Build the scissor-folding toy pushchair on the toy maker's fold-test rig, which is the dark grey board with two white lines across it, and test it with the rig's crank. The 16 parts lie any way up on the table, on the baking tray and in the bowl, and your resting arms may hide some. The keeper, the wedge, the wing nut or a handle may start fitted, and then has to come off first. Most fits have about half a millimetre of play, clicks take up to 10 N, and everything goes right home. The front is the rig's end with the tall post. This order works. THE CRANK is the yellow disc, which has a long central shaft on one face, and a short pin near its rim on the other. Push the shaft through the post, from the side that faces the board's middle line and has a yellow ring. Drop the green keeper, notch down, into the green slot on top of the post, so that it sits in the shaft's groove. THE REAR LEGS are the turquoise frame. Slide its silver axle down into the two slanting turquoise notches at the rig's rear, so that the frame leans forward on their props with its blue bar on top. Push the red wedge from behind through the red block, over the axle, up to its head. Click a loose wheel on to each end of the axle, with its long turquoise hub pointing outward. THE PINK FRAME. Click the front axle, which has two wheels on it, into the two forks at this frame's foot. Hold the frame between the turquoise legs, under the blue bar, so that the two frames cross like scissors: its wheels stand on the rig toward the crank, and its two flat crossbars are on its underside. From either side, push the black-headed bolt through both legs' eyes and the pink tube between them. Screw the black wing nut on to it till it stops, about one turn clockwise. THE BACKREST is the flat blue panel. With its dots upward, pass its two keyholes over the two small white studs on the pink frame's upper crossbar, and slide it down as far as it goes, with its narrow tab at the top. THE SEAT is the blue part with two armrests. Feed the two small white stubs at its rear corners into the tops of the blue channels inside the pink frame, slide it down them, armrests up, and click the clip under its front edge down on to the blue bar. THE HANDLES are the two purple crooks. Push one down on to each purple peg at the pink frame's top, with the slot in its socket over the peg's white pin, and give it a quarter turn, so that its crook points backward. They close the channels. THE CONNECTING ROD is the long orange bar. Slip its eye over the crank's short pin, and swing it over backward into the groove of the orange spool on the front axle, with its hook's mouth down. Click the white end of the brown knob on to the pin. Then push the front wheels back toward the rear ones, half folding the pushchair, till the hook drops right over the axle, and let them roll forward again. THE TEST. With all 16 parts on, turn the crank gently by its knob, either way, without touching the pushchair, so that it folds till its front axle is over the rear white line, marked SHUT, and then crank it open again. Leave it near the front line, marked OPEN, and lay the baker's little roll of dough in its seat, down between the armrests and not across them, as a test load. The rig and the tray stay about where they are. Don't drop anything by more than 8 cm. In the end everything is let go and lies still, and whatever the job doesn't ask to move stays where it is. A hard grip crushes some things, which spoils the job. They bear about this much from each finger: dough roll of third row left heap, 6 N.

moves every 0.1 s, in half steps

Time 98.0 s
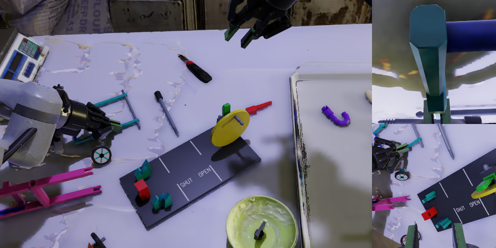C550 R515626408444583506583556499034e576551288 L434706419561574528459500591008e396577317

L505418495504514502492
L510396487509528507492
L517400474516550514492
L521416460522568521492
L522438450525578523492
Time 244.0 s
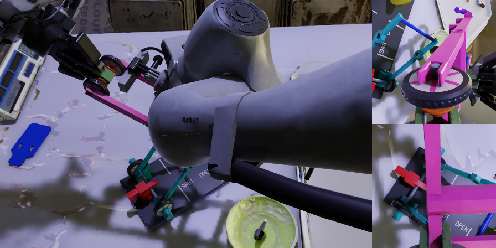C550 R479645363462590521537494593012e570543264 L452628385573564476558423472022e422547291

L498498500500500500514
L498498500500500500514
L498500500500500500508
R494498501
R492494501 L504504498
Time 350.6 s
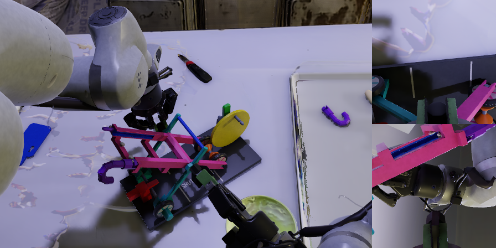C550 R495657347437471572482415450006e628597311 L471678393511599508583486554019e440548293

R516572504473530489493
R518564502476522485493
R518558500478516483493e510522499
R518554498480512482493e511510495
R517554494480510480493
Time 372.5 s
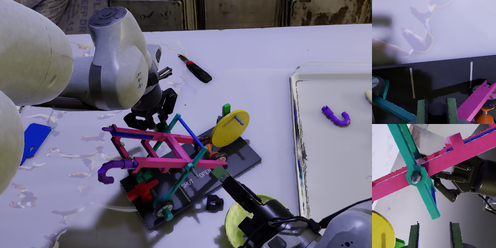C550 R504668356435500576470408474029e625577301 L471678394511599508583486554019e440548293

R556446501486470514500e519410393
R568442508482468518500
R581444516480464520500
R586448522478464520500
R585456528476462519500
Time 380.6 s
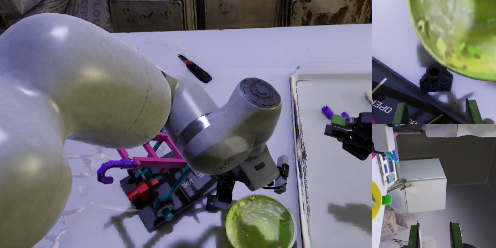C550 R560652370405486529513401496029e643572273 L505693356481598504482500402055e453550292

L502496500
hold
hold
hold
L496500498
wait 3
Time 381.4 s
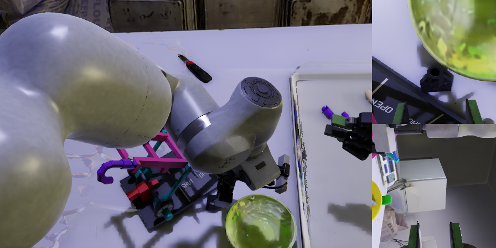C550 R560652370405487529513401496029e643572273 L505693356481598504482500402055e453550292

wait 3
L498508502498500496500
L496516504499498492500
L492524503497498488500
L494532503498498484500
L494538497496500483500
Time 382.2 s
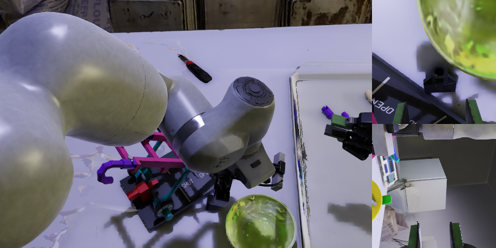C550 R560653370405487529513401496029e643572273 L504695357483599503484500401055e453551294

L495538493496500483500
L497528490495502487500
L501524490497502490500
L503520490497502492500
L503518490499502492500
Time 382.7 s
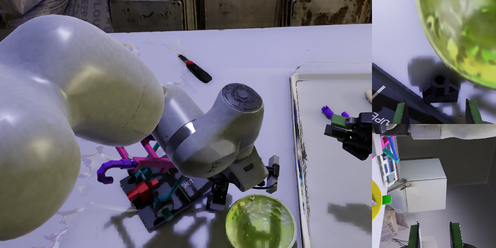C550 R560653370405487529513401496029e643572273 L503700357486599502484500401055e453553297

L501520492499502492500
L499522492499502492500
L497524494499502494500
L496518496499502494500
L496514496
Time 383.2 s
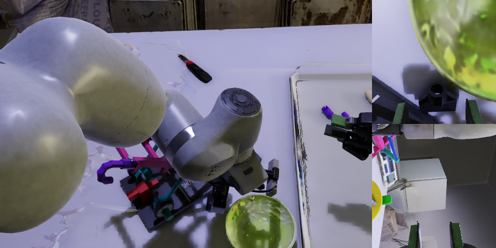C550 R560653370405487529513401496029e643572273 L503702357487599501484499401055e453554298

L496508498501502494500
L498504500501502494500
L498504500
L496504500
L496504498
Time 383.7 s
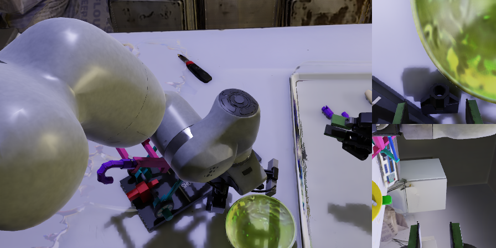C550 R560653370405487529513401496029e643572274 L503703357488599501484500401055e453554299

L496502496
L499500494
L501498494
L502496496
L502496496
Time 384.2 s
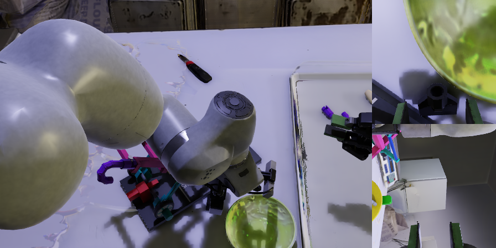C550 R560653370405487529513401496029e643572274 L502704357490599501483499401055e453554299

L502496498
L502496498
L502496498
L500500498502500502494
L500504498502502502494
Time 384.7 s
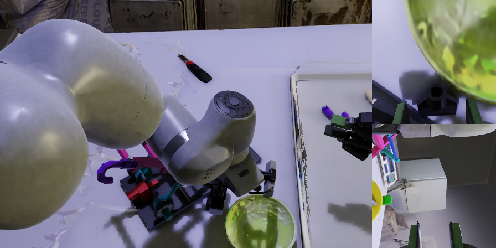C550 R560653370405487529513401496029e643572274 L503704357490599501484499401055e453554299

L500508498502502502494
L498512500
L496516502
L494520501
L496522502
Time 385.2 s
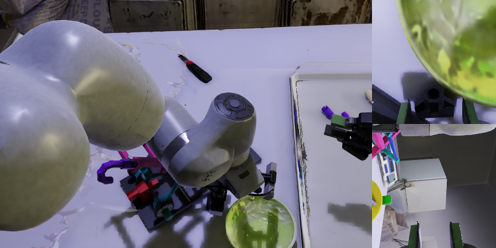C550 R560653370405487529513401496029e643572274 L503704356490599501483499401049e454554299

L496526504
L498524504
L499522506
L499518506
L499516506
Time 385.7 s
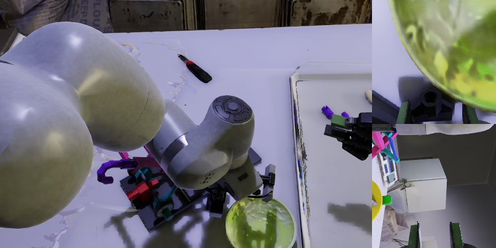C550 R560653370405487529513401496029e643572274 L502706355490600501483499401049e454554299

L499514506
L499514508
L499512506
L501510506
L503506506
L505502507
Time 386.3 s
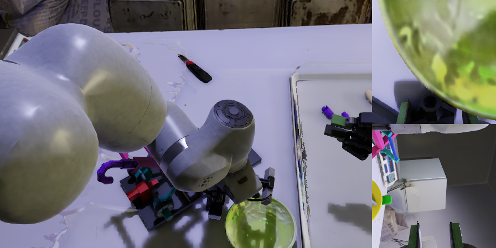C550 R560653370405487529513401496029e643572274 L502708355489599501482499402049e455555300

L505498507
L503498506
L502498504
hold
hold
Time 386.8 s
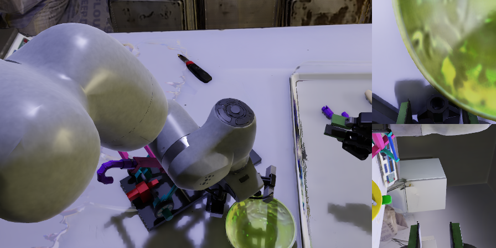C550 R560653370405487529513401496029e643572274 L502708356489599502483500402049e455556301

hold
L496500498
L494502497
L494504497
L494502497
L496502498
L496500498500500500460
L496500498500500500460
L498500498500500500460
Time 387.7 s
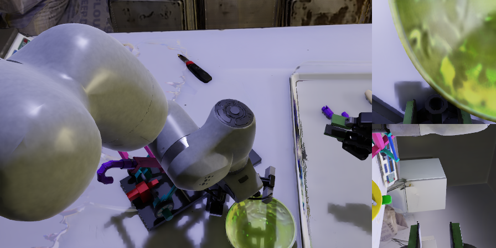C550 R560653370405487529513401496029e643572274 L502708356489599502483500402039e455556301

L498500498500500500461
L498500498500500500461
L498500498500500500461
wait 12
L498486498
L500472498
L502458496
L502446496
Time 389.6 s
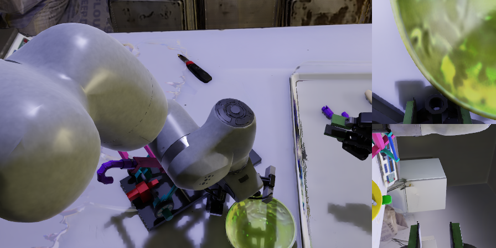C550 R560653370405487529513401496029e643572274 L502708356489599502483500402039e455556301

L507424495
L507408493
L509394491
L507386489
L510380487496496498490
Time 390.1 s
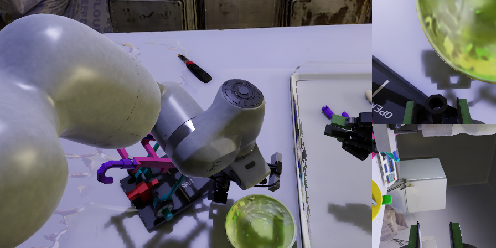C550 R560653370405487529513401496029e643572274 L504695357487599503484501401039e452550293

L512380487496492496490
L520390484495468495490
L530400485493444495490
L540414487493424495490
L550424490491414495490
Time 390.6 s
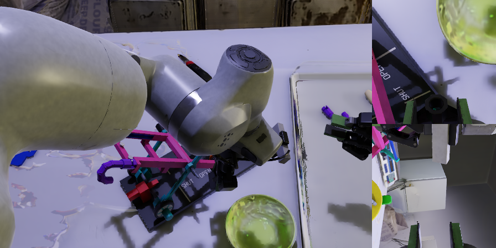C550 R560653370405487529513401496029e643572274 L505677355487599500513501401039e448545282

L554436490491410493490
L552446490489410493490
L545456491489408493490
L537464492489408493490
L533472496489408493490
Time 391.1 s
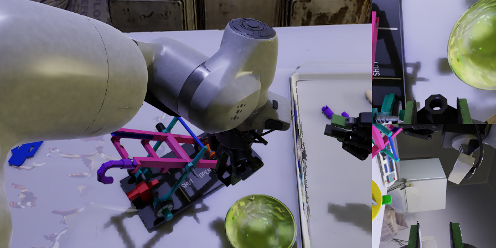C550 R560653370405487529513401496029e643572274 L510670354491599491566499425039e448545282

L528476499489408491490
R478508483500504500500 L526478499489408491490
R455516469500510498500 L526476499491408491490
R435524452500516498500 L526474499491410493490
R423526439500518498500 L528472501491410491490
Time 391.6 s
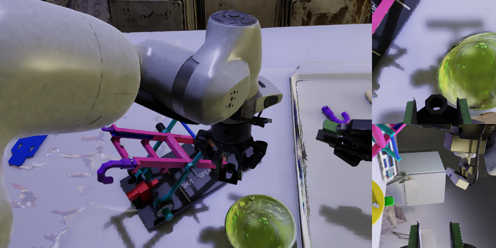C550 R556654369407486533513401495029e643572274 L510669354498599485595498469039e447545282

R419524434500518498500 L528470501493408491490
R423520433502518498500 L528470503493408489490
R427516435502520498500 L526470505495408489490
R431514439502520498500 L522472503497408490490
R428512441502520500500 L518474500497408490490
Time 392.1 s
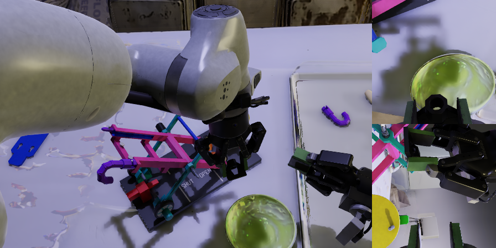C550 R540662357412489547509401493029e642571274 L513667355508598484594498533039e446544281

R426508443504518502500 L517474496497406490490
R424508445505518505500 L515474496497406490490
R420506448505518507500 L515474496497406492490
R439498467505512509500 L513476495499434492490
R459492485503508510500 L513478495499462490490
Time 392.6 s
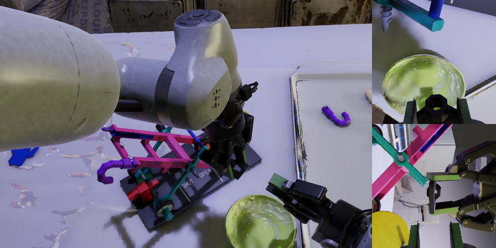C550 R529666347417491555504401491029e643574277 L513666356515598489566498575039e445543277

R480486502503504510500 L515480496499484490490
R491482509501504510500 L516480498501492490490
R495482509501502508500 L516482500501494490490
R495482509503502508500 L516482500501496490490
R495482509503502508500 L512484497501498492490
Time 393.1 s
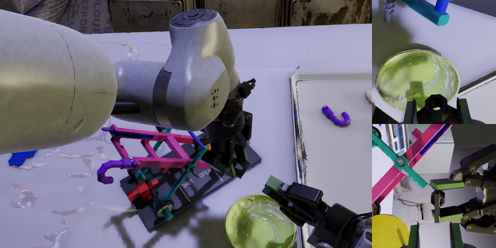C550 R527666346418490556506401491029e645577278 L514665356517598490560497580039e444543276

R495482509503502508500 L508488497
R499486510501500506500 L504494496
R501490506 L502498496
R504496502
R504500498
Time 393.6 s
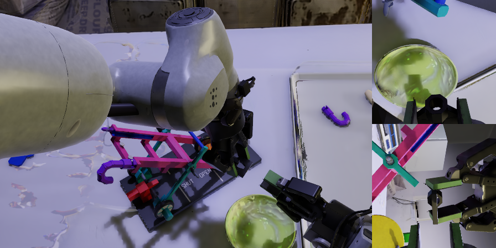C550 R527664347419486557510401490029e647581278 L515663355520598491560496580039e443542274

R503502494
R499502494
R499502494
R497502494
R499500494
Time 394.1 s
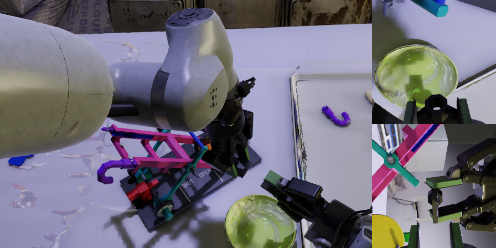C550 R527664347419487557509401490029e648581278 L515663355520598491560495580039e443542274

R498500496
R500502496
hold
R485500506500500500500
R472496517
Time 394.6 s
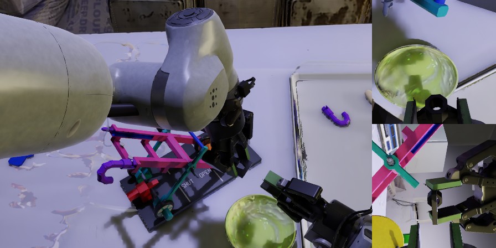C550 R526664347418486556509401489029e647581278 L515663355520598491560495580039e443542274

R457494525
R445494536502500500500
R445498540
R447500540
R455502539
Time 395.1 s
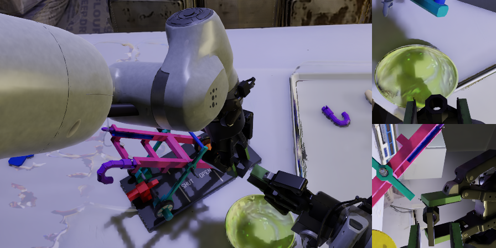C550 R519662350417485553510401489029e644581284 L515663355520598491560495580039e443542274

R459502537500508500500
R472504531500508500500
R481506524500508498500
R488508519500508498500
R492508517500510498500
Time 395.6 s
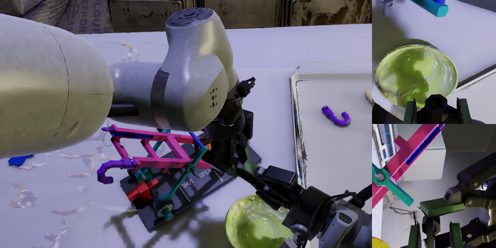C550 R516661352417485553510401489029e643582287 L515663355520598491560495580039e443542274

R492508517500508498500
R492508517500508498500
R490506513502506498500
R491504509
R495502505
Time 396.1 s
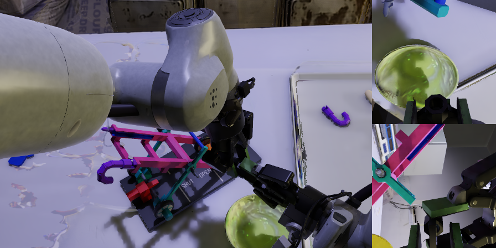C550 R515662354418486556509401488029e644584288 L515663355520598491560496580039e444542274

R500504502
R504504500
R506504501
R504502498
hold
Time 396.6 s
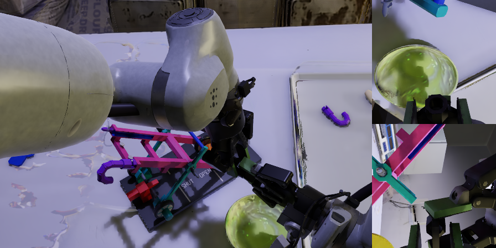C550 R515662355419486556509401488029e644586289 L515663355520598491560495580039e444542274

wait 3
R502498498
R504498500
R504498500
R504498500
R504498500500500500470
R504498500500500500470
R504498500500500500472
R504498500500500500489
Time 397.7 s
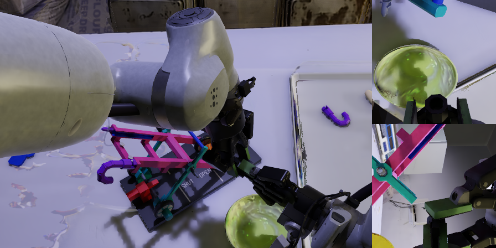C550 R515662355419486556509401488006e644586289 L515663355520598491560495580039e444542275

R504498500500500500493
R504498500500500500493
R504498500500500500493
hold
hold
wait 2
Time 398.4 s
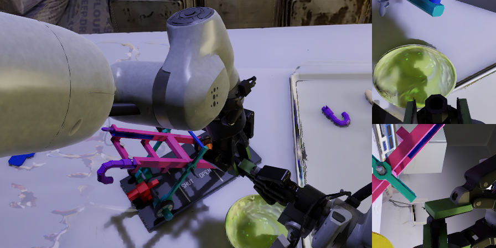C550 R515662355419486556509401488006e644585289 L515663356520598491560495580039e444542275

L496502498
L496502498
L496502498
L496502498
L496502498
L496502498
L496500498
L496500500
L496500500
L496500500
L496500500
L496500500
L496500500
L496500500
L496500500
L496500500
L496500500500500500514
L496500500500500500513
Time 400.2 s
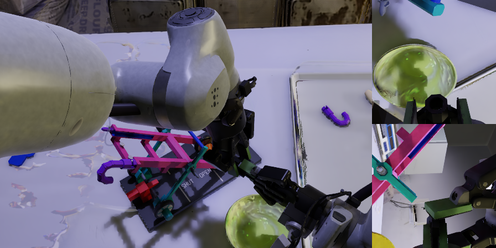C550 R515662355419486556509401489006e644585288 L515663355520598491560495580041e444542275

L496500500500500500513
L496500500500500500510
R496500496 L504498498
R495500495 L508496497
R495500495 L508496497
R495500495 L508496497
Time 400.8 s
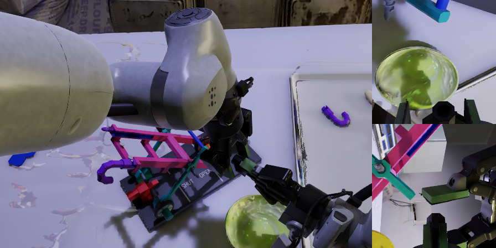C550 R516662355419485557510401488006e644585288 L514664355520598490560496580052e444542275

R495500495 L506496499
R494500497 L504496500
R496502498 L502496502
L502496504
L502496504
L495472505
L491450509
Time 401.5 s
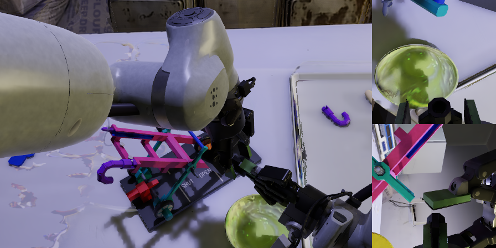C550 R515662355419485557510401488006e644585288 L515663355520598491560495580052e443542274

L464434528502504502484
L440428545501510506484
R491512493505506491493 L409444572503518512484
R482522486510514481493 L389466592506522517500
R474532481513522475493 L381488601506526519500
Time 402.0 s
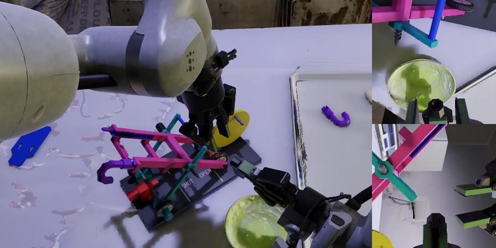C550 R515663354420488559504401485006e643585289 L503652365516598493566494574036e440541271

R467536476513526471493 L381500605506526521500
R464536478515526472493 L385514607504528521500
R468536480515528472493 L388522612504528521500
R470538482515530472493 L392532612502528520500
R472538483515530474493e483558556 L392538612502526520500
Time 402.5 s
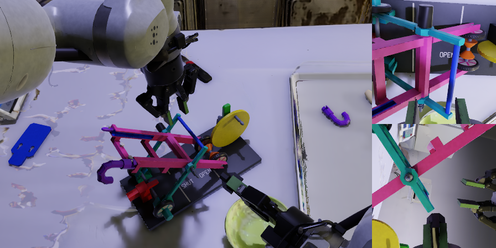C550 R509669349428496569483405476006e638586296 L482652382506600498578497562036e439543278

R470540482515530474493e485574561 L413556592500522518500
R470542482515530474493 L433570575500516516500
R468544484513532473493 L460580552499512512500
R466548482511534473493 L479582538501508508500
R464542494507528479493 L489562529501506506500
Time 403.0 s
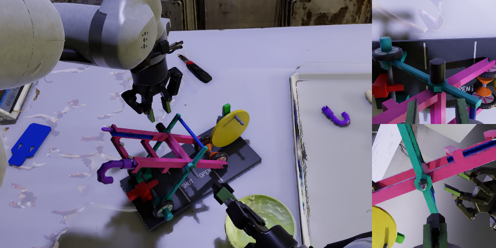C550 R505673346438497578464412469006e633593305 L472661390500600498583501556036e440546287

R463538506502522484493 L489540523501504506500
R467532520499514490493 L488522519501502506500
R474528535497510494493e499572522 L488512517501502506500
R484526532496508496493e507560513 L488510517
R487522523496506498493 L488510517
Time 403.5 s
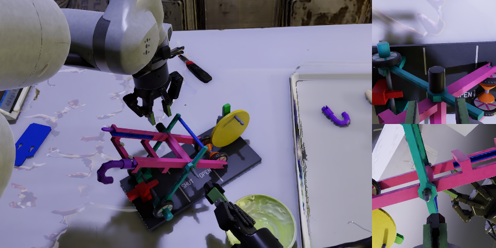C550 R500675347443498582457416468006e630601311 L472665391499600498584502555036e440547290

R488522513494506497493 L492510517
R487522507494504497493 L496510514
R487522505494504497493 L499510510
R489522505494504497493 L501506506
R489520505494504497493
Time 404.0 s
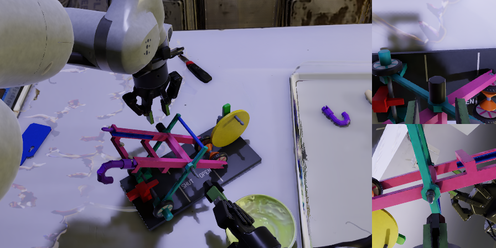C550 R500676349444499583456416469006e630603311 L471666393497600498584503554036e441548292

R490516501494502499493
R492510499 L500496498
R496504500 L500496496
L500498496
L501498494
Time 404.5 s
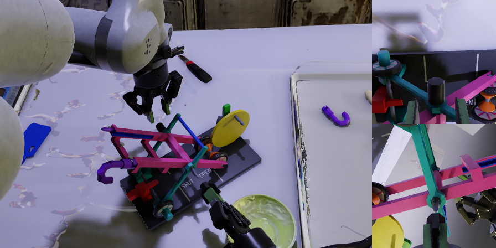C550 R498678349445501584455415472006e631608312 L471666394497600498584503555036e441548292

R504498498 L501498494
R504498498 L501498494
R504498498 L501498494
R504498498 L501498494
R504498498 L501498494
R504498498 L500498496
R504498498 L498498496
R504498498 L498498496
R504498498 L498498496
R502498496 L498498496
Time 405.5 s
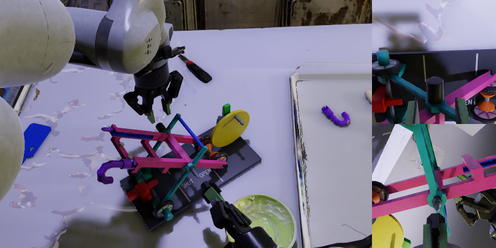C550 R499678349445501584455416471006e631607312 L471666394497600498584503555036e441548292

R500498496 L498498496
R500498496 L496500496
R499498494 L496500496
R500498496 L498500496
R500498496
